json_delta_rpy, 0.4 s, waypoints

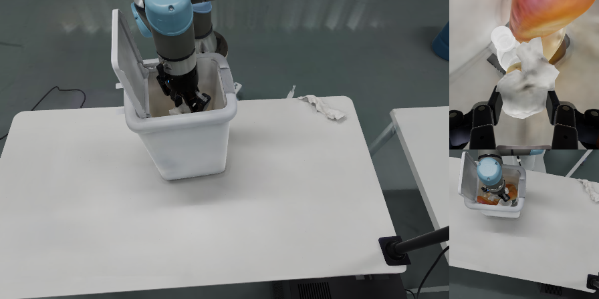R 433 210 247, 0 0 -100, -18 -98 0, 48. Camera 797 476 864, -43 -19 -88, -42 91 1

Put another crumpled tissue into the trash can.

{"arm": {"position": {"x": -0.3, "y": -0.4, "z": -40.0}, "rotation": {"roll": -0.1, "pitch": 0.1, "yaw": -0.1}, "grip": 0.10}}
